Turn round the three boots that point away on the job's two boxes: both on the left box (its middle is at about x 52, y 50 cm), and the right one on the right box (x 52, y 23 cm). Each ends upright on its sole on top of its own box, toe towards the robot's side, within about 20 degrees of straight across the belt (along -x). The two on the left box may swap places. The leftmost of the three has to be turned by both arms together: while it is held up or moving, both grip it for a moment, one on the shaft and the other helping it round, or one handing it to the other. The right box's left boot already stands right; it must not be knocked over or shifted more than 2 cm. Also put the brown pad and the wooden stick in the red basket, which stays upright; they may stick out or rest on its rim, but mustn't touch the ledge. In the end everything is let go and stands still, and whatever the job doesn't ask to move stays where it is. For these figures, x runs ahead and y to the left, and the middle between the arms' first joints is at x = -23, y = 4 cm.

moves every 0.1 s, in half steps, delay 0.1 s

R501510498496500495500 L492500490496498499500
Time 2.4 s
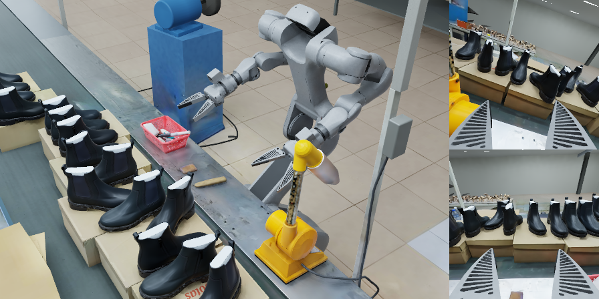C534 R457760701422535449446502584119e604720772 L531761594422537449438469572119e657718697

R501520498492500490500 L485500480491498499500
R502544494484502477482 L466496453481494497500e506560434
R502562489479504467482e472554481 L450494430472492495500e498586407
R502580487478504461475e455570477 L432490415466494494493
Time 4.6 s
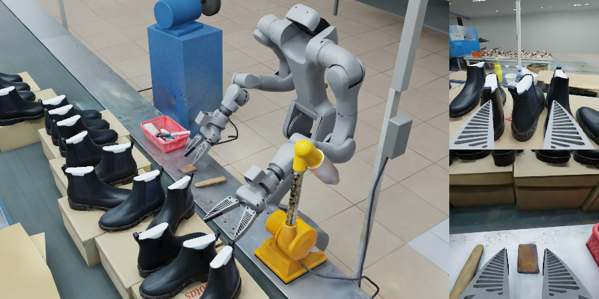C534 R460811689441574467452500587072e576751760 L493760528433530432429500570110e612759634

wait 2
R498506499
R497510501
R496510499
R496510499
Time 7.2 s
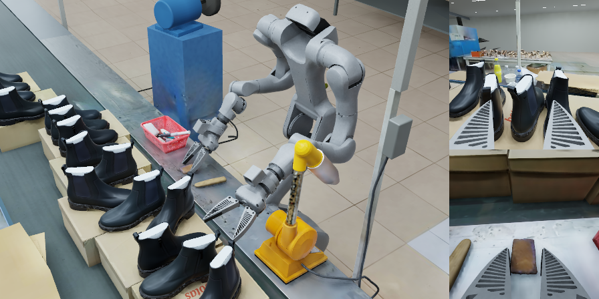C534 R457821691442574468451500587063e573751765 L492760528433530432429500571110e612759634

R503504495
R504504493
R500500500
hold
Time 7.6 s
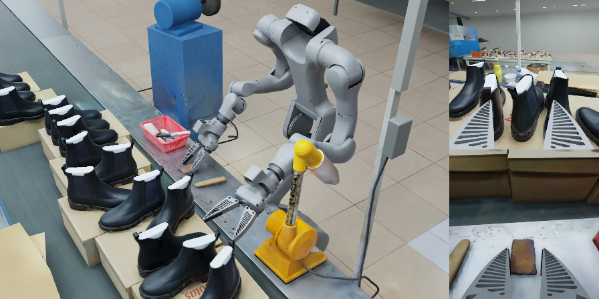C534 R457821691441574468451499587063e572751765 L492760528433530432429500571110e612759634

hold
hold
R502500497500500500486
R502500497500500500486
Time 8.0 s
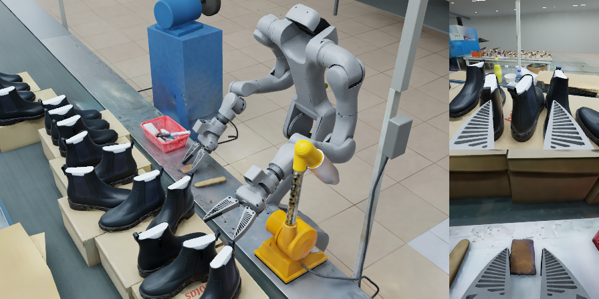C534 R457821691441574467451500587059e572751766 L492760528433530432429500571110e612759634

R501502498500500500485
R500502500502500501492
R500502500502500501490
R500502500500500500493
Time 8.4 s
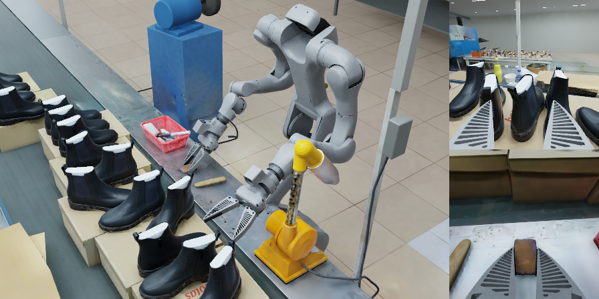C534 R457821690441574467451500587042e572751765 L492760528433530432429500571110e612759634

R500502500500500500493
R500502500500500500493
R500490500
R499476502
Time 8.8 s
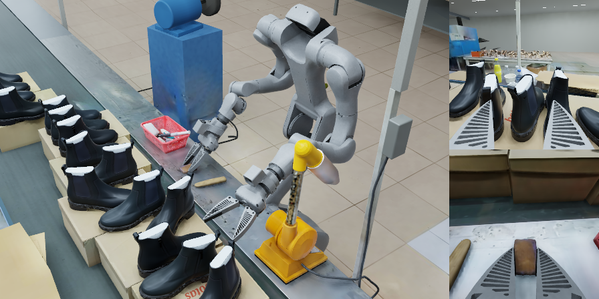C534 R457821690441574467451500587042e572752765 L492760528433530432429500571110e612759634

R498440499
R498412496
R497438493
R497476493
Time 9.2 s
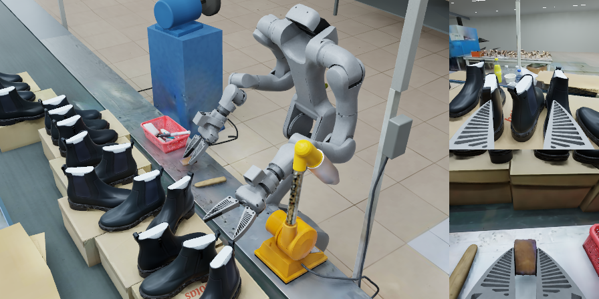C534 R457811691442575468451499587042e572752763 L492760528433530432429500571110e612759634

R499494497
R499496497
R499496497
hold
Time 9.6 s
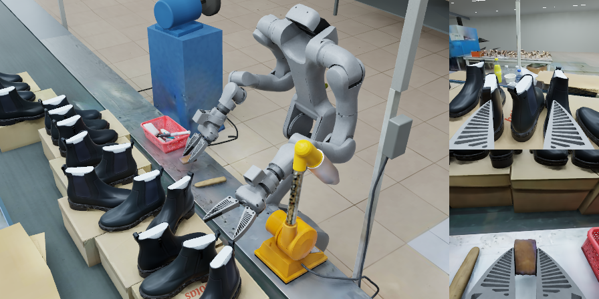C534 R457809691442574468451499587042e571753762 L492760528433530432429500571110e612759634

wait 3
L491508492
L482514483
R493494510498496503490 L463524465
R488488518497492505490 L446532452
R480476540493480507504 L441532444
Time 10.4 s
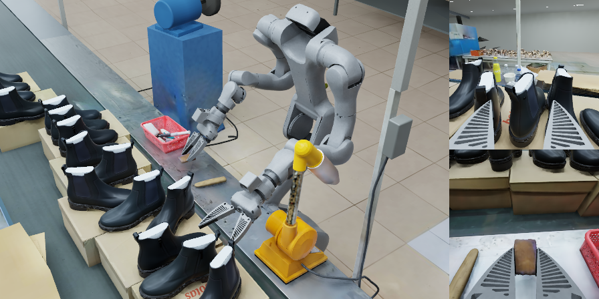C534 R455808692441573466450500587042e571751766 L487764523432530433429499571110e609759631

R469466556489472512500 L441526441
R462458578488464518490e485418659 L455516455
R464462589486460517490e486406643 L470506470
R463478598495458511504 L484502484498500499460
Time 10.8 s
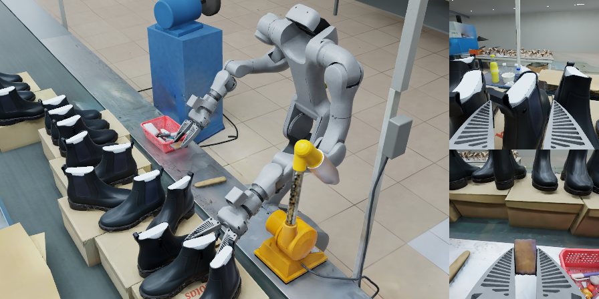C534 R446797705442562447434501575041e567742788 L478769514433530433429499570110e601757623

R464492601501458503500 L494498494498500499460
R458510602511460495500 L498498499498502499460
R454524604518464491500 L501502498498500499460
R456534586519470489500 L504504498498498499460
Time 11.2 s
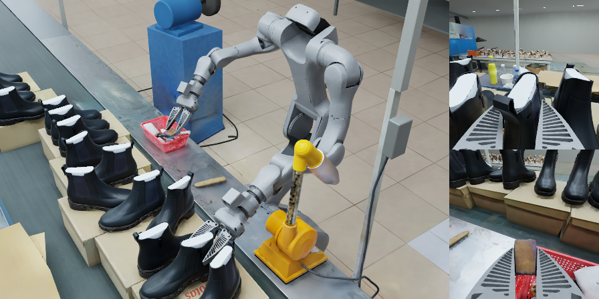C534 R438796725458562434415499553041e554731805 L476769513431529433430499571069e599756622

R459542571518474491500 L506506499499498497460
R473544544512484493500 L506506499499500497460
R484544523507492497500 L504504498499500497460
R495534511 L507498504
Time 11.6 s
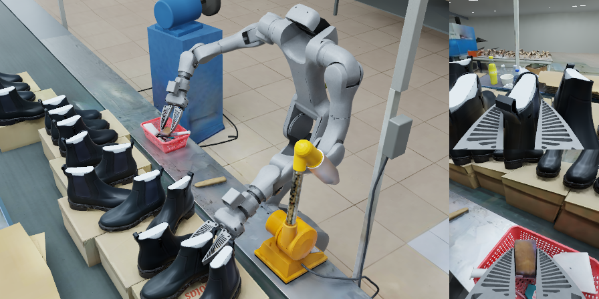C534 R431804737472571435408500540041e538727808 L476769513432529433430499571068e599756622

R498522506 L509490511
R502514501500498500514 L513474516500498500460
R502508501500498500514 L515460520500498500460
R503506502501500498510 L512462518500500500460
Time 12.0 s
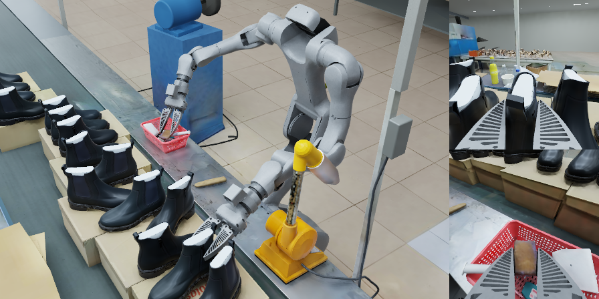C534 R430807738472571435408500539048e536728808 L478766515433530433429500571059e600757623

R505506503 L507464512499502502460
R503506502 L501478506499502502460
R504504501 L498486503
R503504502 L495490504
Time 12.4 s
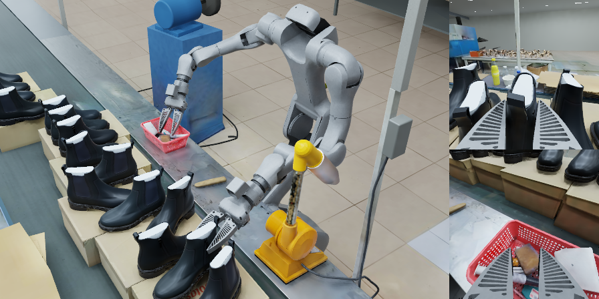C534 R430807738472571435408500539053e536728807 L480762516433531432429501570058e601757623

R502504501 L492490504
L492490504
L495490504
L495490504
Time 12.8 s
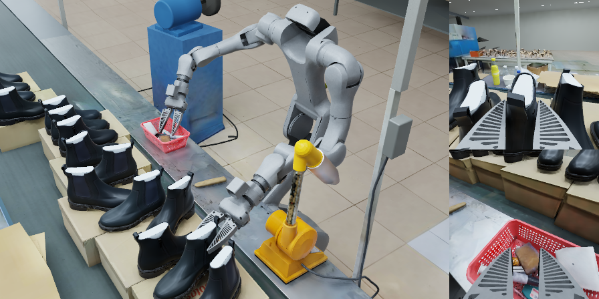C534 R431808738473571435408500539053e536728807 L480762517433531432429501571058e601757623

L496494502
hold
hold
hold
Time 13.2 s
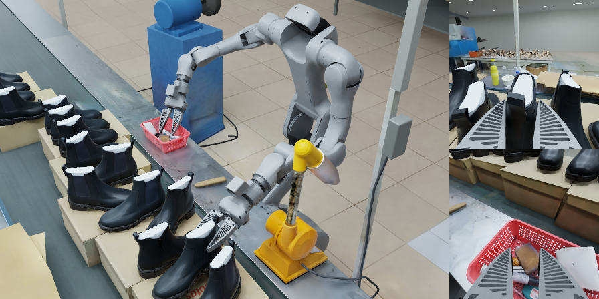C534 R431808738473571435408500539053e536728807 L479761517432530433430500571058e601757623

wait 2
R502490504 L503494507494500498490
R504478505 L504492515491498496490
R507454504 L513488531477498487490
R513436502499498497500 L521480543466498482490
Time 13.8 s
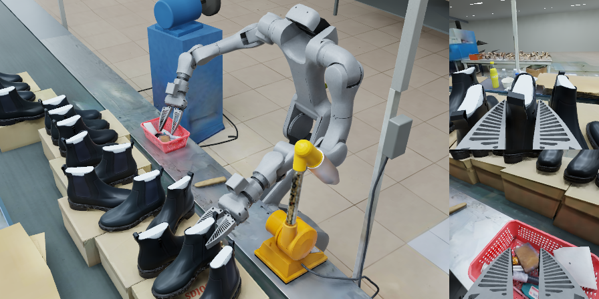C534 R430804739472571436408499539053e536727808 L479759520433528431430505571058e603757625

R524432478495498489500 L526476558458498479490
R533434455493500481500 L531474564453496476490
R538444422491498474509 L528478569452496475490
R544452399488496468509 L528482569453496473490
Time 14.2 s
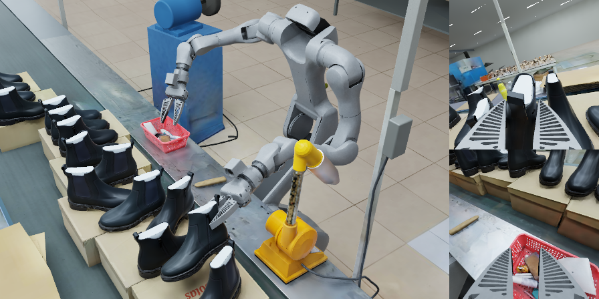C534 R435791734479571433408510539055e533724810 L482754532437516424432536564058e612757628

R544454385487496465510 L524488572453494473490
R541452381489498466506 L523490571451494472490
R536452382488498468508 L525496567454492469490
R536452382488498468506 L532498560455490467490
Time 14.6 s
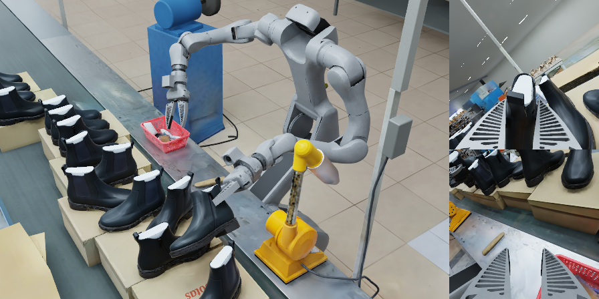C534 R446784711499568426414537535066e520723806 L485750549440500420440566545058e618756628

R529450385488498471507 L548496551456488468490
R526448385488498475505 L559496545456486468490
R522446385490496483505 L563498535461484469490
R520446384492494490500e431490459 L561496527466486472490
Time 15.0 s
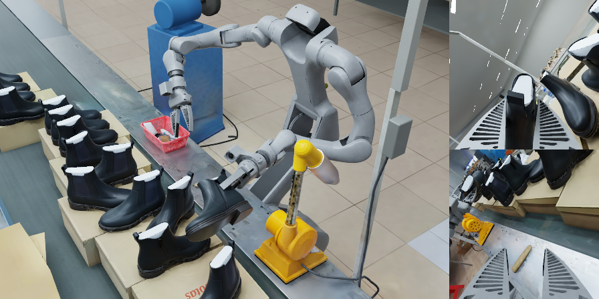C534 R456776687516560422425559530073e505725798 L493749561444488418455587518058e620755627

R520444381492492494500e430482460 L548494515475488480490
R516446383493494500500 L535496509483492489490
R514440379492494502500 L521494502489496495490e509504518
R524438374491490499500 L513494499494496498490e507504522
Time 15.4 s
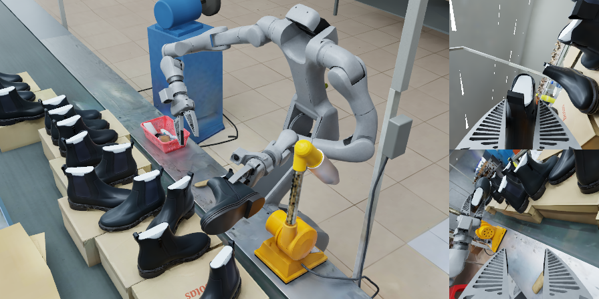C534 R463770664524556421428565524074e493726788 L500748564447483417465594503058e622755627

R524436374489490498500e441510419 L504502501
R523434373488492497500e445506417 L504498501
R518436372488496497500 L504494501
R522438370489496495500 L504494501
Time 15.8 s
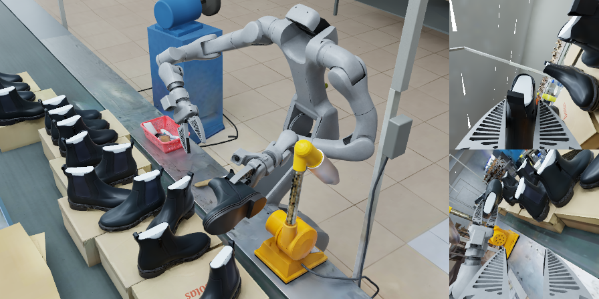C534 R471762641532551420430569516074e483729772 L500749564448483417465594502058e623755630

R531444371487498487500 L504498501
R534446371486500481500e484514410 Le506504516
R534454371485504476500e496518416 Le507504519
R527452371483508474500
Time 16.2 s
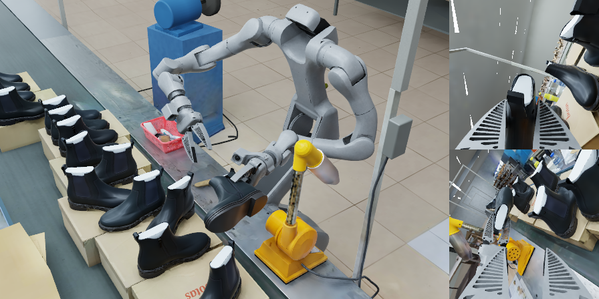C534 R478754616538541417438578510074e479734753 L501748565448481417465594501058e623756631

R534458371484508470500
R538462371484508470500
R534466385487506472500
R530468397488506475500
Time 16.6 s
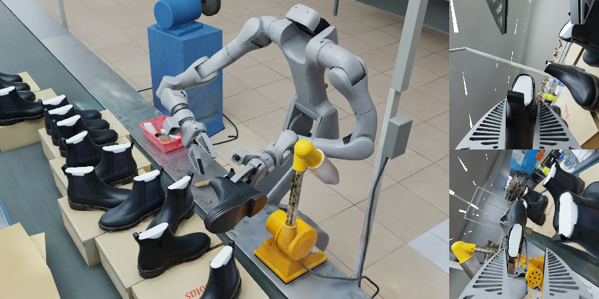C534 R484748591540525412455589505074e483739737 L501748565448482417465594501058e623756632

R520472427491504482500
R515482452493502488500
R504488476496502495500
R501494491 Le505502511
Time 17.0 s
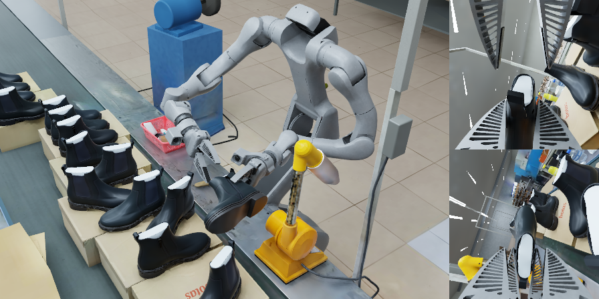C534 R488744578540516410465594501074e486740727 L501748565448482417465594501058e623756632

R499496497 Le505502511
R498498499
hold
hold
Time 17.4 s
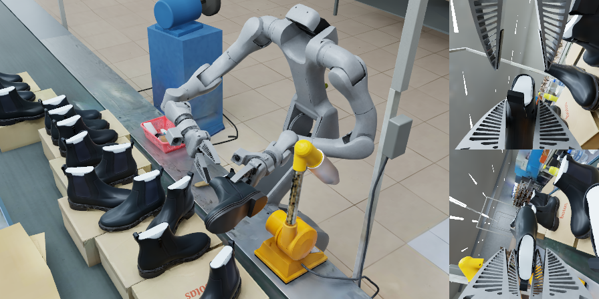C534 R488743578540516410465594501074e487740726 L501748565448482417465594501058e624756633

R505500489499504497500
R511504481501506496500
R521510461503506492500
R528512447502506489500
R530514438501506491500
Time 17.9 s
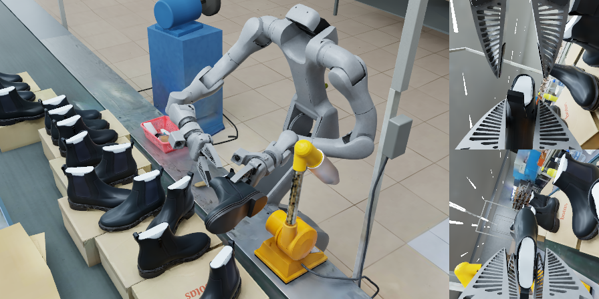C534 R491745572537515408468595503074e490742723 L501748565448482417465594501058e624756633

R527514439
R520510453
R511498466
R504498483500500500460
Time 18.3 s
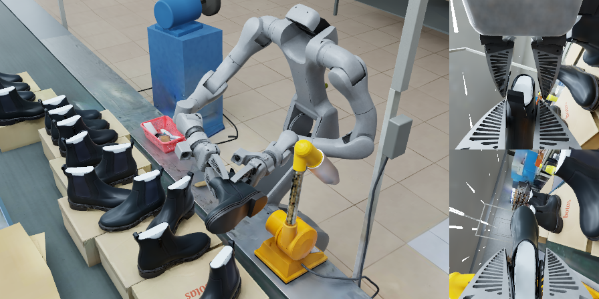C534 R496747562535515408471596504074e494742716 L501748565448482417465594501058e624756633

R502498494500500500460
R498498499500500500460
R498498499500500500460
R498500499500500500460
